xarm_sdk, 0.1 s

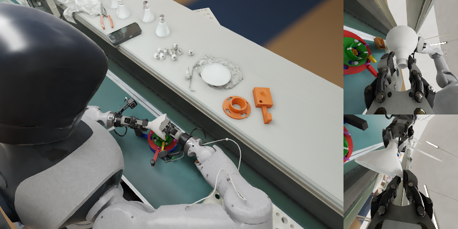R 346 -23 297, -1 99 -14, -36 13 92, 5. L 312 55 244, 56 -83 0, -22 -15 97, 32. Camera 64 -334 1065, 38 35 -85, 68 -74 0
right.set_servo_cartesian([346.1, -23.2, 297.4, 98.7, 21.0, -176.5])
right.set_gripper_position(33)
left.set_servo_cartesian([311.9, 54.6, 243.5, 90.0, -15.1, 34.1])
left.set_gripper_position(223)

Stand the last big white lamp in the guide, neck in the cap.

right.set_servo_cartesian([345.4, -22.5, 298.0, 98.6, 21.0, -176.4])
right.set_gripper_position(0)
left.set_gripper_position(384)
